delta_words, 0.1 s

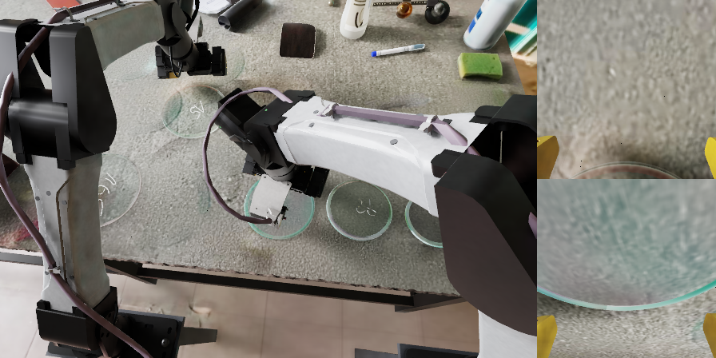R 16 529 280, 13 95 29, -93 1 36, 94. L -191 526 555, 0 91 42, 100 0 2, 93. Camera 556, -4 89 45, 100 4 0

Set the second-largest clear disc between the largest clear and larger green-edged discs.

R right 11 up 57 away 22 tipaway 6 cw 2 tipleft 4 close 1 L down 18 near 7 tipnear 1 open 1
